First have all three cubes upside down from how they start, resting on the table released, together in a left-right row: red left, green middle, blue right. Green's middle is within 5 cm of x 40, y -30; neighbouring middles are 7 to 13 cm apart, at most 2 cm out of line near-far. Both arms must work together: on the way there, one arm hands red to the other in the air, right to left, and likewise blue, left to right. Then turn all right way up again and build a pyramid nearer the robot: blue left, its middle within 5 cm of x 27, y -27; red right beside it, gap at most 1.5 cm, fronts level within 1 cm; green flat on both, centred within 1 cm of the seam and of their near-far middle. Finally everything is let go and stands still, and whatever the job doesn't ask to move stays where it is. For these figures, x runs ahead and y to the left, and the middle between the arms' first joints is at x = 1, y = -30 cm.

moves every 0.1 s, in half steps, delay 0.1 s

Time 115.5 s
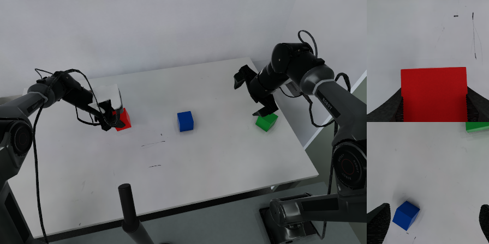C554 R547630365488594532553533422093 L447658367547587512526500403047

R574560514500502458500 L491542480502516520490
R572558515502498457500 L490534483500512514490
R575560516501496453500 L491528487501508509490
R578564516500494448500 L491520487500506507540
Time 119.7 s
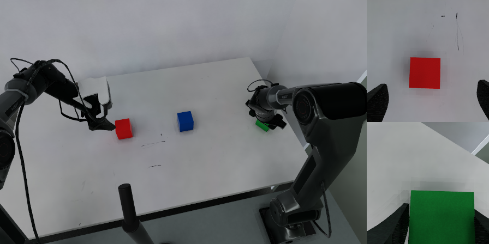C554 R573667377536586536571500429047 L444640362549586516530501405094

R504504495498504501460 L538434498502480472500
R504502495498504501460 L539426497501478467500
R504502495498504501460 L537434496501480470500
R501484494499504506490 L540422494500478466500
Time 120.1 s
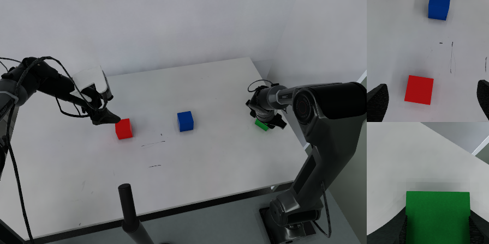C554 R573667377536586536571500429047 L449629361558578523540497409094

R497464492498504511490 L543410492499476461500
R482432488499500523490 L545396488500476456500
R465402488500498532490 L547388486500476451500
R441384486503496542490 L546386482499476450500
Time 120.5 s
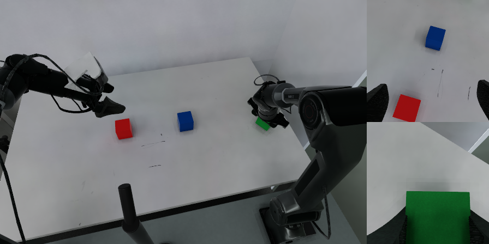C554 R572660374528590533570505429047 L455614358568566531550488414094

R424382483502494548490 L544384479497478448500
R412384479503492552490 L540382477496480446500
R406388481504490554490 L536382475496482446500
R401390482505490553490 L534382471497486443500
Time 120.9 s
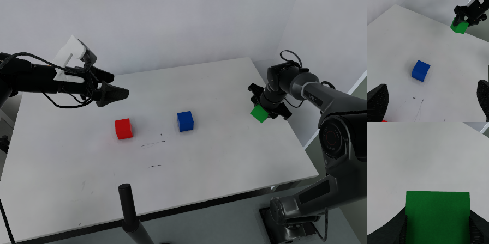C554 R560642369504595531568520430047 L461596353578548539555474421094

R398392484507492554490 L530380469497488443500
R396394485507492554490 L525382465494490443500
R395394484506494557490 L521382463494492443500
R392394483507494559490 L517394466495494447500
